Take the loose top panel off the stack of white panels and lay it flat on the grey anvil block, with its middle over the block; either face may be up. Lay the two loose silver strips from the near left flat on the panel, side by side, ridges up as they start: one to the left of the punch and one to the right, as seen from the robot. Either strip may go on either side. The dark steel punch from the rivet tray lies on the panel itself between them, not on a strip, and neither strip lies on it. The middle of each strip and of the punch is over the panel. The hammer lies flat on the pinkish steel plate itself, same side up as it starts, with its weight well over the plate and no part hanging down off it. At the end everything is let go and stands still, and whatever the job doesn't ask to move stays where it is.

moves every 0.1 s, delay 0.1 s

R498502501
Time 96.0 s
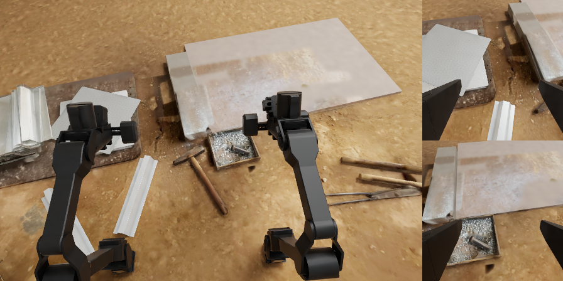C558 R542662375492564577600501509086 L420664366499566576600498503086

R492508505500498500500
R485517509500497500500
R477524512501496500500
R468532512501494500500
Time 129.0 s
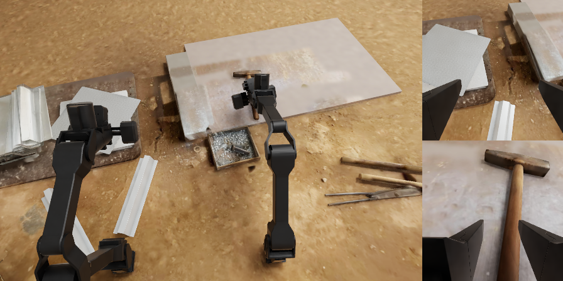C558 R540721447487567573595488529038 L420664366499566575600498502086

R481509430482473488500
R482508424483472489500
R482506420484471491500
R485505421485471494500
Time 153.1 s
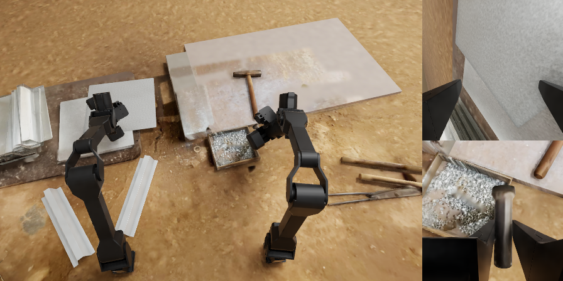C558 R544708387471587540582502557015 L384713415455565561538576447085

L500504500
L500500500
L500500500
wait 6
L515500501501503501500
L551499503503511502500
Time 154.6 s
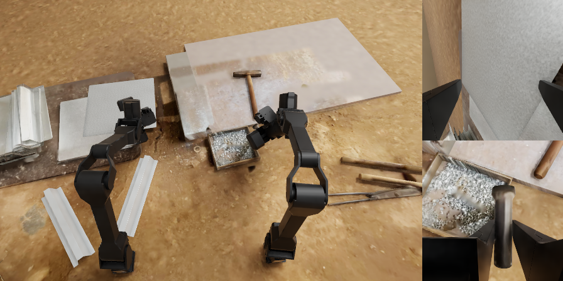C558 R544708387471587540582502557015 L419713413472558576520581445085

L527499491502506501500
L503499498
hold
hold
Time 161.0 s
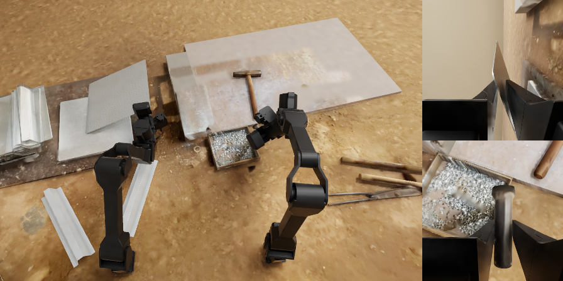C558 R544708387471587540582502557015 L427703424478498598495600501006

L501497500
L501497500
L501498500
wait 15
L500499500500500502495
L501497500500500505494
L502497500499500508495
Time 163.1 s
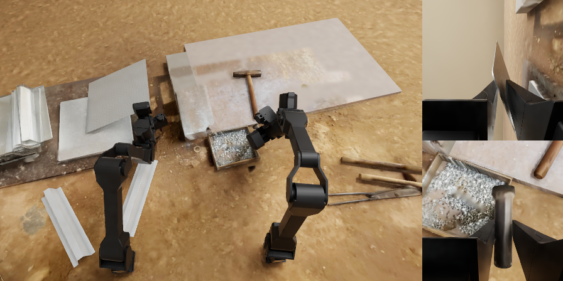C558 R544708387471587540582502557015 L427703424478497598493600502006

L502495500499499511494
L502494500498499513494
L502493500498499514494
L501493500498499514494
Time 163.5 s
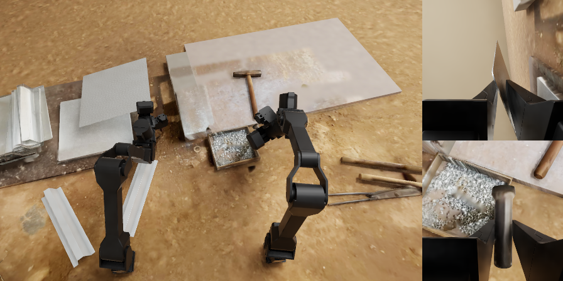C558 R544708387471587540582502557015 L428701424479496598478598500006

L501494500498499513494
L502495500498500510494
L502497500499500507494
L501499500500500503494
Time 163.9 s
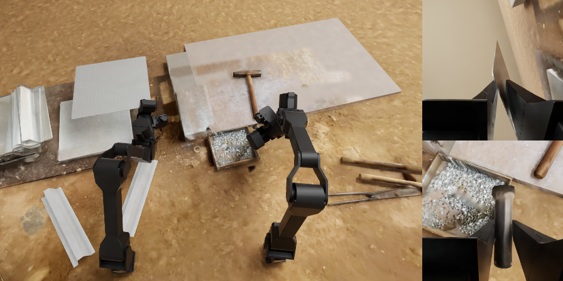C558 R544708387471587540582502557015 L429699425479495598463593497006

hold
hold
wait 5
L511500497499502500494
L541501488499509499494
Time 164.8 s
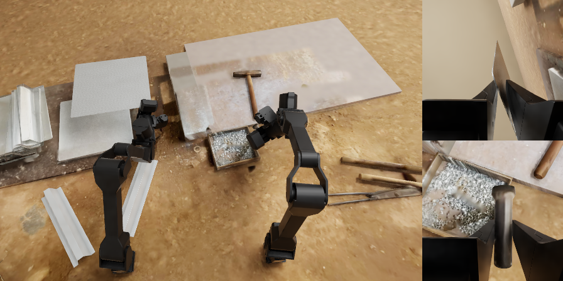C558 R544708387471587540582502557015 L429698424480494598461592497006

L578503473498518497494
L606505456497525496494
L615506440495529496494
L609506429495530496494
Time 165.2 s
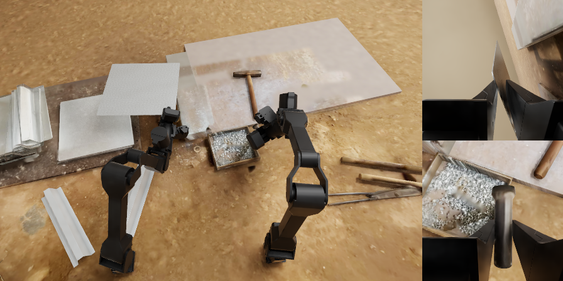C558 R544708387471587540582502557015 L461699411505498600465594504006

L590506427495527496494
L566505435496521497494
L538503457498513499494
L514502483499505500494
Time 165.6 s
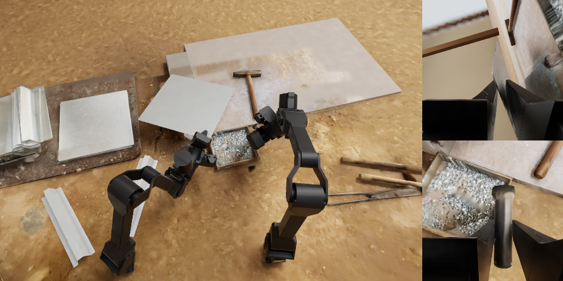C558 R544708387471587540582502557015 L495701384539503592472596509006

L502501497
hold
hold
hold
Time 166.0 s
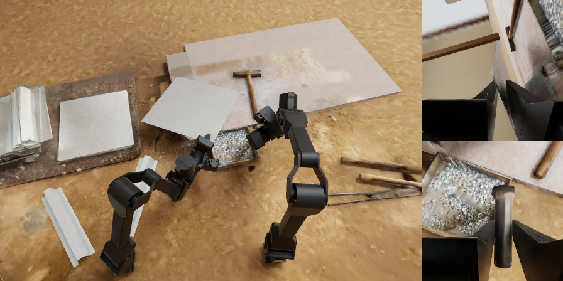C558 R544708387471587540582502557015 L496701382540503592472596509006

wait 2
L499504500499500499494
L499508501498500499494
L499510502497500499494
L499510502497500499494
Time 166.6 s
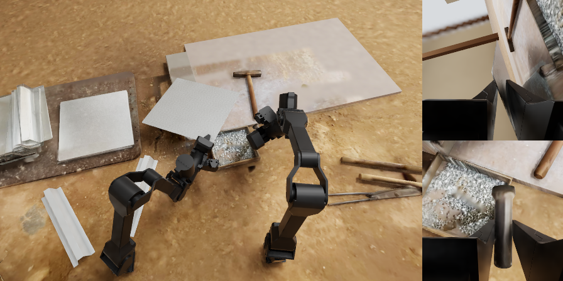C558 R544708387471587540582502557015 L496703382540504592473596507006

L502508502493500497494
L506507502488500495494
L504508501485499493509
L501510499484499491514
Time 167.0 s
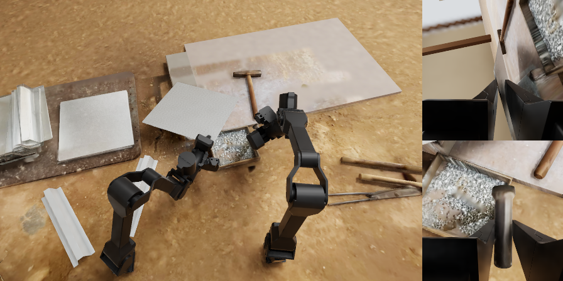C558 R544708387471587540582502557015 L497705383540513591478597496005

L500513498484498493506
L500515497484498495500
L499517497485498499500
L499517497486499503512
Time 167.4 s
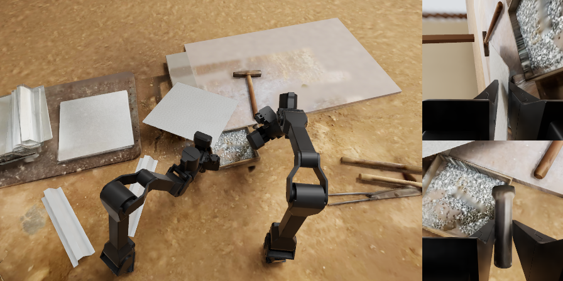C558 R544708387471587540582502557015 L496710383538528588486596475008

L499515497488500504506
L500516497488500503510
L500518497487499503505
L500514498489499503500
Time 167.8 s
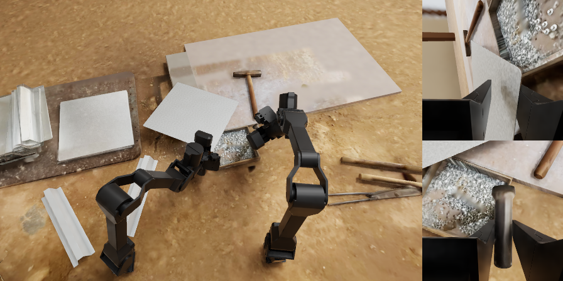C558 R544708387471587540582502557015 L496715382536544582483590460021

L500514498491500503500
L500514498492500503500
L499514498493500502506
L499513498495500502506
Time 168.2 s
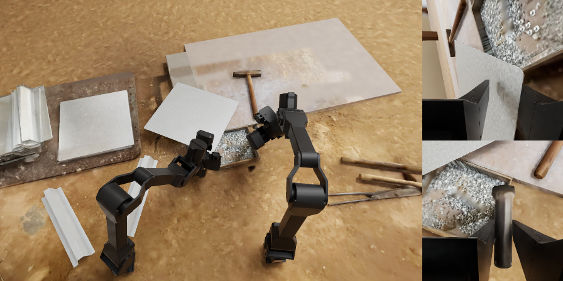C558 R544708387471587540582502557015 L496720381534554577480584450024

L499508498497500501521
L499504498499500501516
L498501496499500500507
L497501494
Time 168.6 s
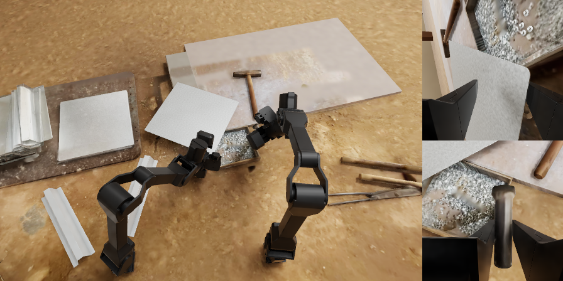C558 R544708387471587540582502557015 L496721381534556576479583448047

L495498489
L493496485
L491492479
L490490477
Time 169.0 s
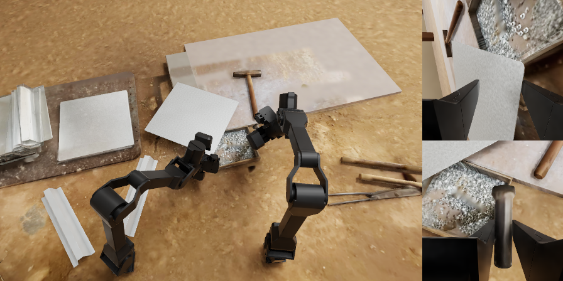C558 R544708387471587540582502557015 L494718377534556576479583448045

L491487478495499497500
L491485480492497494500
L491485480490496492517
L491488478490496492517
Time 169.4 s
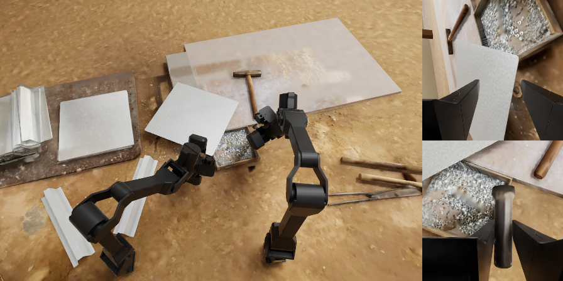C558 R544708387471587540582502557015 L491710369535558573485581443050

L495495486493498495507
L498502493497500499500
L499505498
L499505498
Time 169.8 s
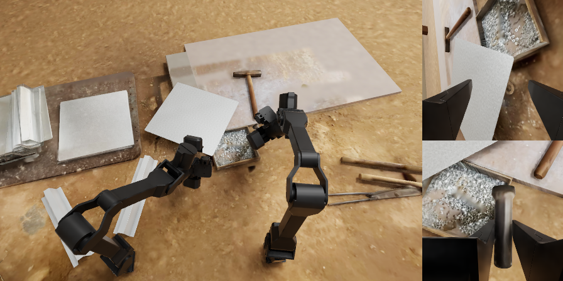C558 R544708387471587540582502557015 L489707365538561570492578437062

L499505499
L499504499
L499504499
L500502499
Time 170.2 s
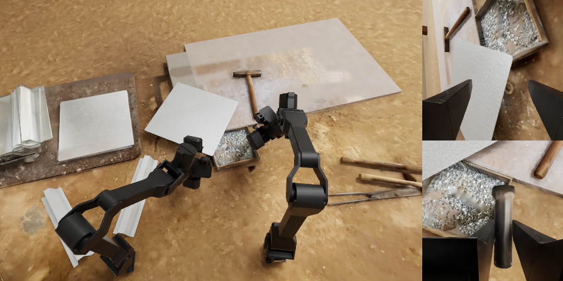C558 R544708387471587540582502557015 L489708365537561570491577437062

hold
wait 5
L495501500499498499500
L483501501496493496500
L466501501492487492500
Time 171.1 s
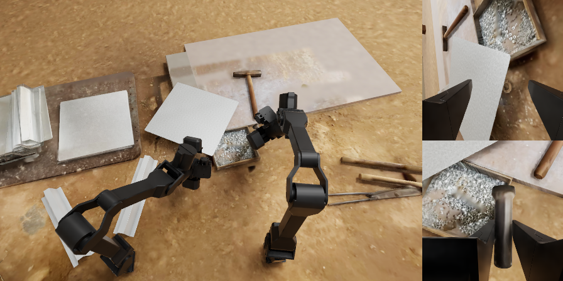C558 R544708387471587540582502557015 L488708365536562570493576436062

L450502498489481488500
L439504493486476484500
L433507487485472481500
L431509480484468479500
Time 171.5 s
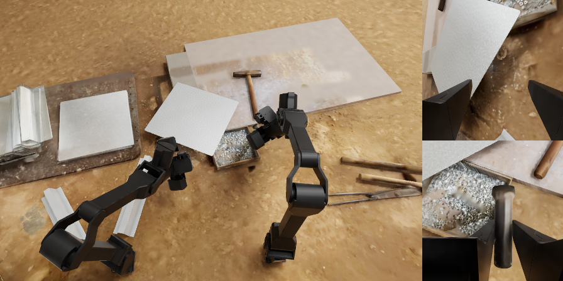C558 R544708387471587540582502557015 L466709363527567569526564427062

L433511474485466478500
L439514468486465477500
L447515465487465476500
L456516464488467477500
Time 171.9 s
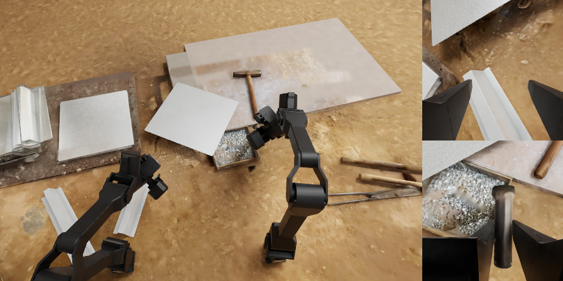C558 R544708387471587540582502557015 L440714352517574565574534442062

L465515467490470479500
L474513472493474483500
L483510479495480487500
L491506487497488492500
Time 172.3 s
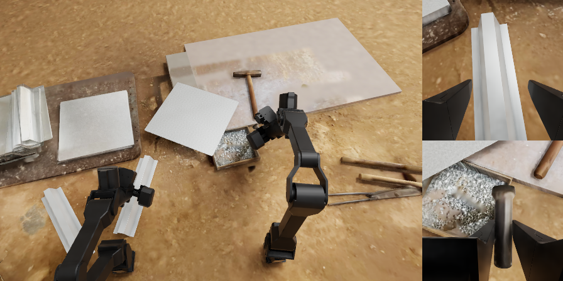C558 R544708387471587540582502557015 L427720339512579561597505475062

L497502495499496497500
hold
hold
hold
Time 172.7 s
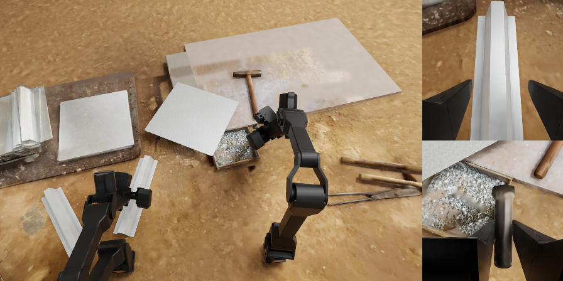C558 R544707387471587540582502557015 L425721337511579560598500481062

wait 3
R500500502
R495500506499502499490
R489500513498504499490
R483501520497507498490
R477502525497509498490
R470502528498511498490
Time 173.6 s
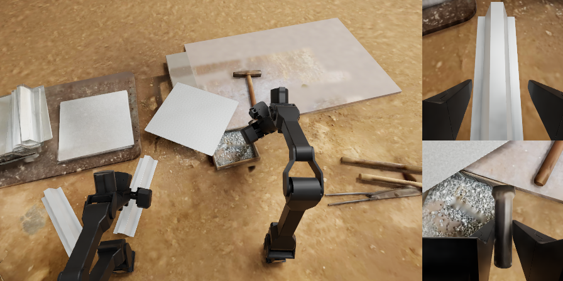C558 R539708393475589539585501552015 L425721337511579560598500481062

R464502530499513498490
R457502530500514498490
R450503529501515498490
R445503526503515499490
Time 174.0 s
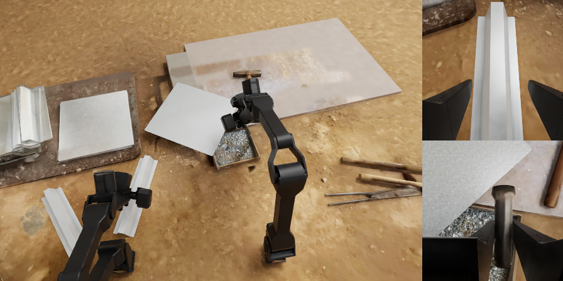C558 R524709405485590541593499536015 L425721337511579560598500481062

R443503523505515499490
R441504518506515501490
R440504513507515502490
R442504508507514503490
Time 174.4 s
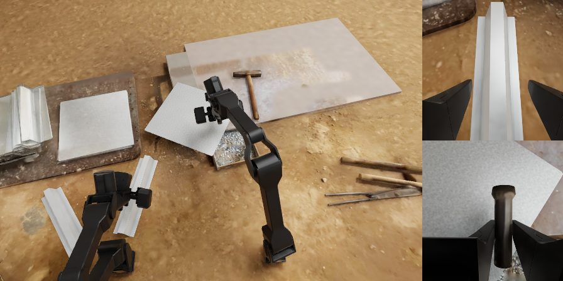C558 R501712414495587549599496516015 L425721337511579560598500481062

R445503503507512503490
R452503500507510504490
R461503498506508504490
R472502498505506503490
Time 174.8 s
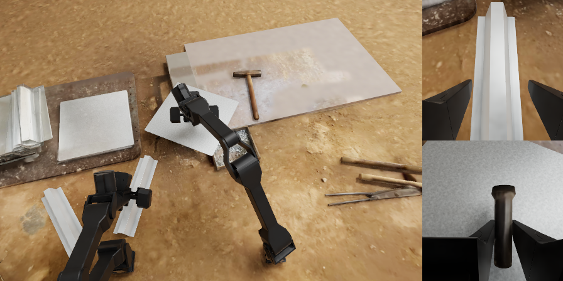C558 R480713415500582557600499501015 L425721337511579560598500481062

R484501498503504501490
R494501499
hold
hold
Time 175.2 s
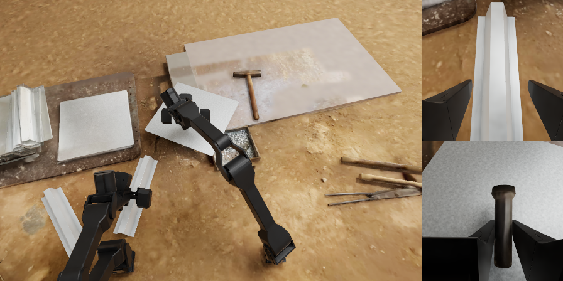C558 R474714414502580560600500496015 L425721337511579560598500481062

hold
hold
R500504500
R500507500
R500509500
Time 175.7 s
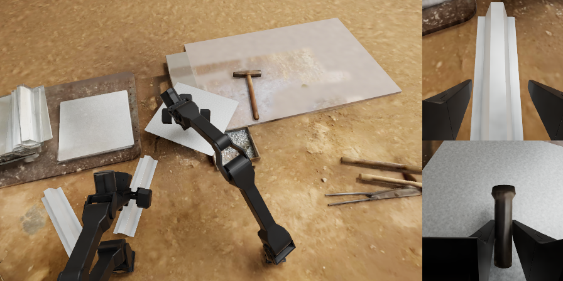C558 R474715414502580560600500496015 L425721337511579560598500481062

R500509500
R500509500
R499508500
R499505500
